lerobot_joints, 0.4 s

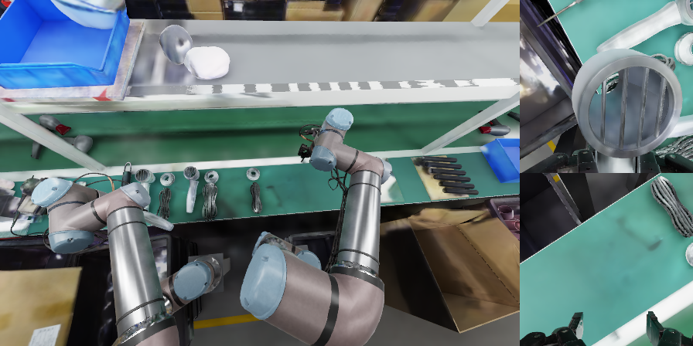R joints 60 -100 112 -102 -90 4, 422 -301 246, 1 0 -100, 55 84 0, 69. L joints 116 -107 121 -97 -101 -215, 252 426 214, -3 -23 -97, 89 -45 8, 36. Camera 72 4 988, 39 -9 -92, -9 -99 6
{"right_j1.pos": 59.9, "right_j2.pos": -99.9, "right_j3.pos": 112.0, "right_j4.pos": -102.1, "right_j5.pos": -89.9, "right_j6.pos": 3.8, "right_grip.pos": 78, "left_j1.pos": 116.4, "left_j2.pos": -106.6, "left_j3.pos": 121.3, "left_j4.pos": -97.5, "left_j5.pos": -101.2, "left_j6.pos": -215.0, "left_grip.pos": 41}

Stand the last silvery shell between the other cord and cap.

{"right_j1.pos": 59.9, "right_j2.pos": -99.9, "right_j3.pos": 112.0, "right_j4.pos": -102.1, "right_j5.pos": -89.9, "right_j6.pos": 3.8, "right_grip.pos": 79, "left_j1.pos": 90.9, "left_j2.pos": -101.3, "left_j3.pos": 121.8, "left_j4.pos": -107.7, "left_j5.pos": -101.6, "left_j6.pos": -211.4, "left_grip.pos": 0}
